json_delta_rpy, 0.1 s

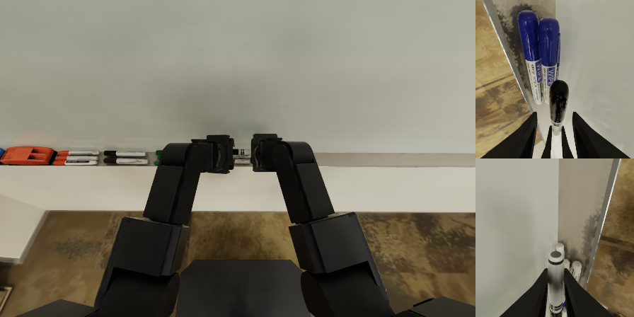R 558 -39 67, 54 10 -83, -84 0 -55, 17. L 549 45 74, 50 -40 -77, 84 0 55, 39. Base. Camera 218 26 622, 50 0 -87, 0 -100 0

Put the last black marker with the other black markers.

{"right": {"position": {"x": -0.3, "y": 2.2, "z": -0.1}, "rotation": {"roll": 0.0, "pitch": 0.1, "yaw": 0.0}, "grip": 0.03}, "left": {"grip": 0.38}}
